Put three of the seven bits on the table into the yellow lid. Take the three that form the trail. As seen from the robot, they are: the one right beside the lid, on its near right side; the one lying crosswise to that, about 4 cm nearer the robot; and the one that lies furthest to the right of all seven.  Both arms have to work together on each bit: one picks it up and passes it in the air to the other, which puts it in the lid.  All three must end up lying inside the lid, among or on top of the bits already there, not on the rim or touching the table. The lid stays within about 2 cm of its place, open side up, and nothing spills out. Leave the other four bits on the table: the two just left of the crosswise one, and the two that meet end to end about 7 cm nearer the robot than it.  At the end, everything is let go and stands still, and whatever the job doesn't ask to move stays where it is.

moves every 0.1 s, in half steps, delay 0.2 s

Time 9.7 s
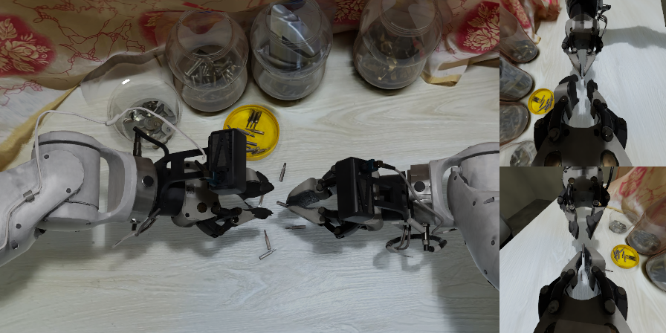C574 R511732306403524498498500600003e572663247 L506728306590544502502500400016e390681258

L516502500
L512500499
L512502499
L515504500
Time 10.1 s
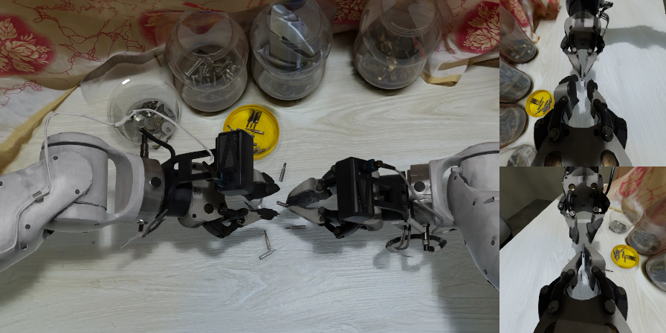C574 R511732306403524498498500600003e572663247 L509730306590544502502500400016e392682258

L510500499499502498484
L506498500499502498484
L504498499502502499494
L504498499
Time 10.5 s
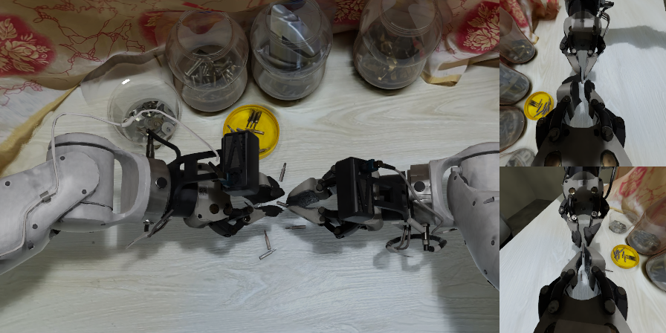C574 R511732306403524498498499600003e572663247 L510730306590544501501500400004e393682258

L504496499
L502496499
hold
L504498499
L504496499
L502496499
hold
L504496499
L504496499
L504498499
L502498499
L502496499
L502496499
L504496499
L504496499
R500500500498500501514 L504496499
R500500500498500501514
R500502500500500500511
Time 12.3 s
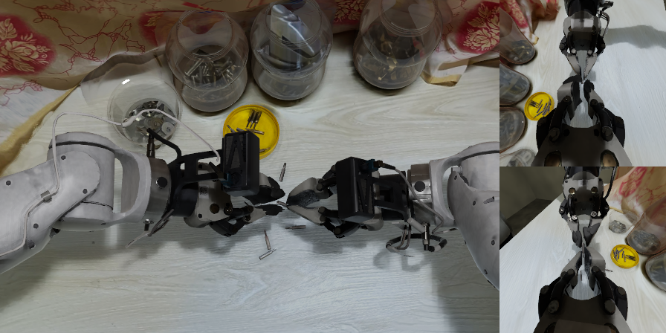C574 R511732306403524498498500600006e572663247 L510730306590544501501500400004e393682259

hold
hold
hold
hold
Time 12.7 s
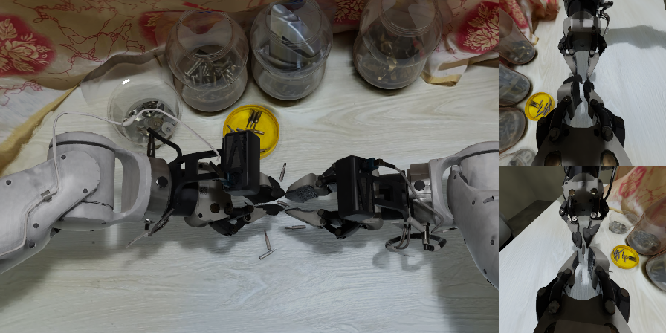C574 R511732306403524498498500600016e573663247 L510730306590544501501501400004e392682258

R506500500 L490498509501492504497
R513498501 L480498518502484508497
R525496499502500485500 L471504539503478512497
R535498499501500473500 L468514558506474515497
R528484505502500483500 L479510543505482511497
R525486501504500482500 L484518542505482511497
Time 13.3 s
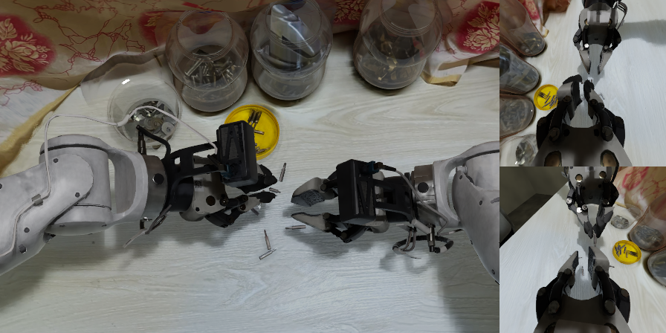C574 R515733305406534498498500600017e576659246 L506731314585551516516504401004e391682258

R532496495501500473500 L482528557506476513497
R531490498501500479500e518440505 L488524547503480510497
R528492497502498479500e510440508 L492528546503480512497
R534504487502496468500 L492538556506476513497
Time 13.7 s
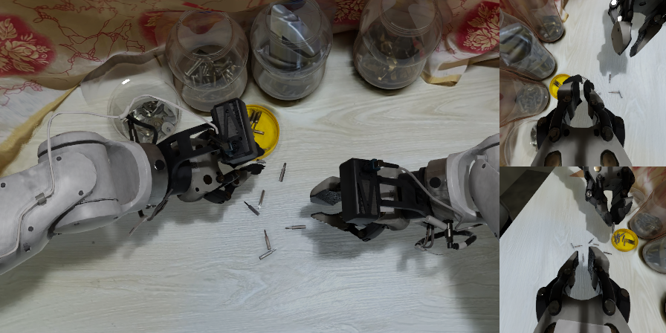C574 R520731305412547499498500600017e583649246 L503735323577557529529509405004e393683258

R525496493502498477500 L495532543505482509497
R525496493502500479500 L496534532503482512497
R528502488502500477500 L498536532504478514497
R525500487501498479500e499452502 L502534524503482510497e536520494
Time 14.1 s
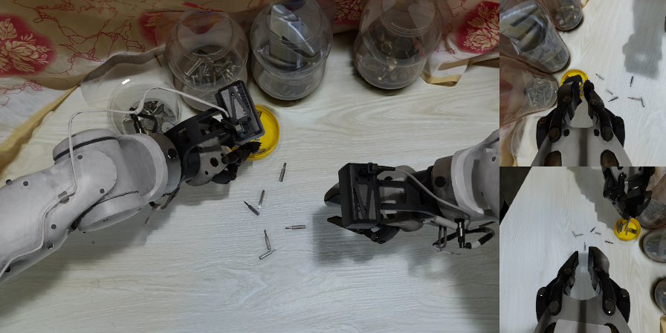C574 R526733303423564497496499600017e585639246 L501742333566562543542516411004e399685259

R514498496501500489500e491466506 L501520512502490506497
R514502492500498485500 L496520509502488506497
R517506487501498479500 L497522511503484510497
R516502489501498481500 L501524504503484510497
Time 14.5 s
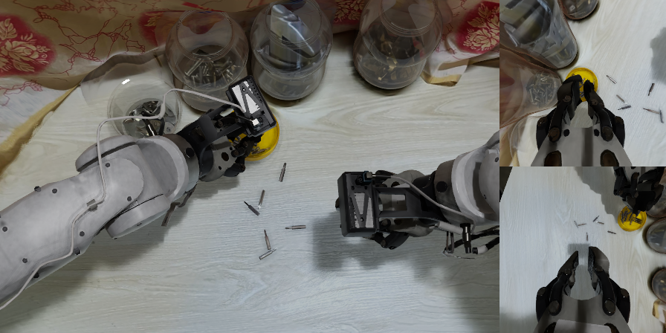C574 R530734300431573497495499600017e585632246 L502746337558564551550522416004e404688258

R510500491500500485500 L503518503502488506497
R507500496500500492500 L500514500499494504497
R505500495500500494500 L496512501501494504497
R509504494502500491500e489478505 L499508502501494504497
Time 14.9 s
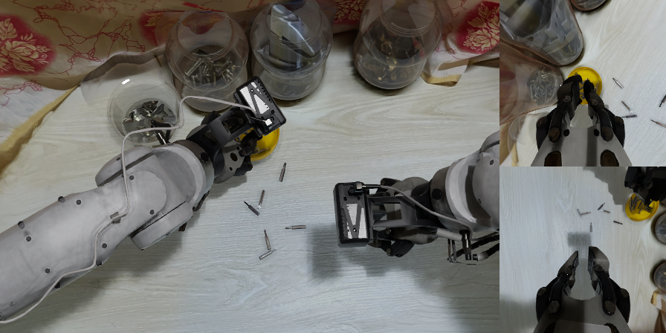C574 R533735299440580497494500600017e585627246 L502749338550566556556525421004e408689258

R508504492500500492500e487476506 L500510500501494504497
R510504491499498490500 L499510502502492506497
R507502494500500494500 L498508501501494504497
L499504498
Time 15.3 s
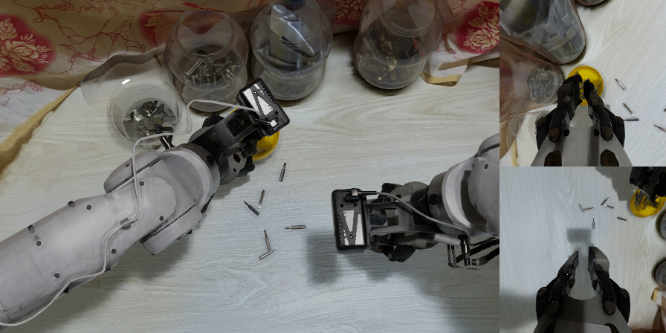C574 R535736297445583497494500600017e583625247 L502750339545566560559528425004e410690257

L498504501
L498504501
L498504499
hold
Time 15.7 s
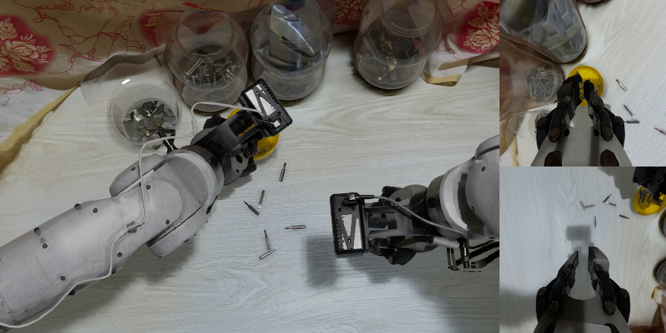C574 R535736297446584497494500600017e583624247 L502751339544566560560528425004e411690257

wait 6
R499500502499500498500 L500500500500500500514
R497500503501498496500 L500500500500500500512
R493500504500498494500 L500500500500500500508
R489500505500498492500
R483502507500498492500 L499482498496508495500
R479502508502498491500 L496464495495516491500
